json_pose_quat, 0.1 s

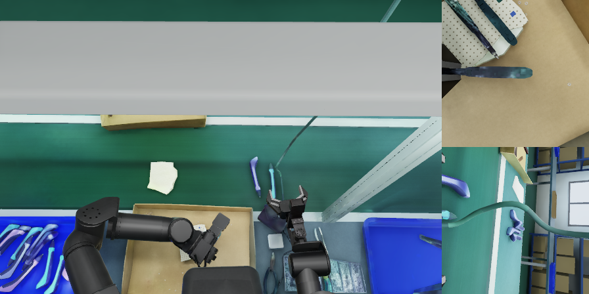R 462 -233 125, 95 13 -27, 14 -99 2, 107. L 223 57 60, 0 -1 -100, -56 -83 1, 7. Camera 67 -5 1356, 41 1 -91, 1 -100 0
{"right": {"position": [0.462, -0.233, 0.125], "rotation": [0.035, -0.795, -0.064, -0.603], "gripper": 0.107}, "left": {"position": [0.223, 0.057, 0.060], "rotation": [0.004, 0.957, -0.292, 0.000], "gripper": 0.007}}

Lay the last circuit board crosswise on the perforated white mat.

{"left": {"position": [0.228, 0.084, 0.061], "rotation": [-0.002, 0.931, -0.365, 0.003], "gripper": 0.000}}
